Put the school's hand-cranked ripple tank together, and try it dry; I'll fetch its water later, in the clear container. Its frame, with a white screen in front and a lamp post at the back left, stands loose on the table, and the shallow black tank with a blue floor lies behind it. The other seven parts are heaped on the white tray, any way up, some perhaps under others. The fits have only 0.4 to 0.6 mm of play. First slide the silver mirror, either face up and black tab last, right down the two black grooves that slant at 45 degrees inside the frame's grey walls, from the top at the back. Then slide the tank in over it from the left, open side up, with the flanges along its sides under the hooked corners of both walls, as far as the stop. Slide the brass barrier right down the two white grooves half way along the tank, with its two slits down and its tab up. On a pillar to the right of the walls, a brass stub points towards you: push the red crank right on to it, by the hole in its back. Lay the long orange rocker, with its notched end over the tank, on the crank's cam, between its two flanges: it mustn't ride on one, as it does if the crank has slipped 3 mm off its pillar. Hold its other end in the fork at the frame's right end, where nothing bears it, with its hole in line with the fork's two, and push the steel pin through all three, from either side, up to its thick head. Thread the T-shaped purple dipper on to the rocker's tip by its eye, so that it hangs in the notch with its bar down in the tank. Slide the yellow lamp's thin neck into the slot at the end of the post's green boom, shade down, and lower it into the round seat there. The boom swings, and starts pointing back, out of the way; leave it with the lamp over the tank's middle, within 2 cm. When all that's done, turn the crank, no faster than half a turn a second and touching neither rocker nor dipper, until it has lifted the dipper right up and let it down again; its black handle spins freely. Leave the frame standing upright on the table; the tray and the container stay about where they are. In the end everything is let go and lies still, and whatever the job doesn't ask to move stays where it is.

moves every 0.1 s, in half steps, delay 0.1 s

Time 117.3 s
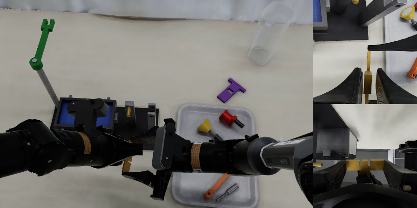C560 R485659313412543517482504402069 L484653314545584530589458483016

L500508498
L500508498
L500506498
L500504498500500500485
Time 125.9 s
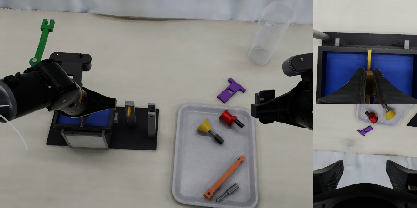C560 R557624328493574566401500489080 L459656341498594534600504494008

L508504499
L506504500
L506502500
L506502500
L506502500
L506502500
L506502500
L506502500
L506502500
L506502500
L508502499
L510502499
L512502499
L514502499
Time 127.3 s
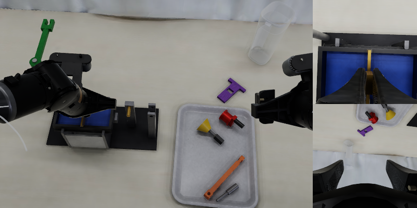C560 R557624328493574566401500489080 L459656341498594535600504494008

L512502499
L510502499
L510502499
L510502499
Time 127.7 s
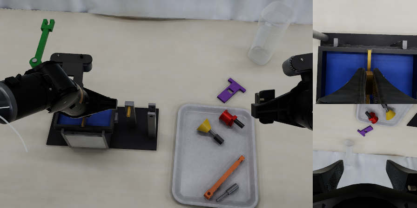C560 R557624328493574566401500489080 L460656341499593535600504494008

L508502499
L508502499
L508502499
L506502500
L506502500
L506502500
L506502502
L506502502
L506502500
L506502500
L506502500498500498514
L506502500498500498510
L506500500498500498507
L496492500
L496492500
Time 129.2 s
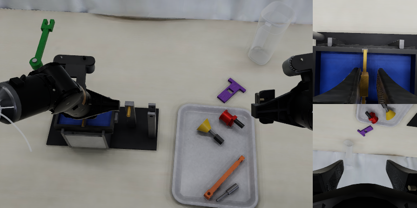C560 R557624328493574566401500489080 L461658341500594535600503494018

L498492500
L498492500
L498494500
L498496502
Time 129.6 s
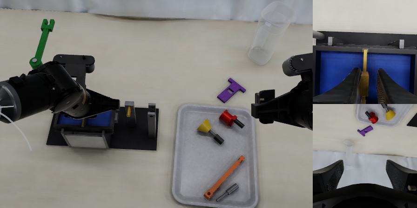C560 R557624328493574566401500489080 L461657341500594534600502495018

L498496502
L498496502
L498496502
hold
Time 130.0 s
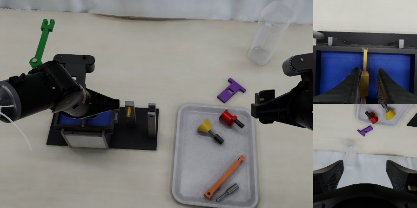C560 R557624328493574566401500489080 L461657341499594534600503494018

hold
R520508523506504494500 L498486496
R539518543509508485500 L499476492
R562534575518508475489 L499456484
R578552596524506468489 L496446476
R570574603527492466485 L524454478506502496500
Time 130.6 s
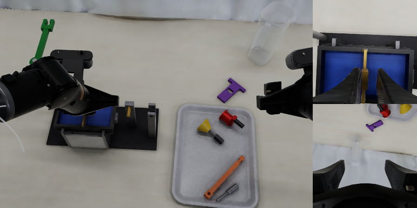C560 R563625336502570572401510493073 L461652340500594535600501495018

R556586602528480468490 L551468486511504489500
R528588580524472476485 L589474485518504479500
R502574548515470489490 L568482493515502483500
R474586532512458499495 L586474491518504477500
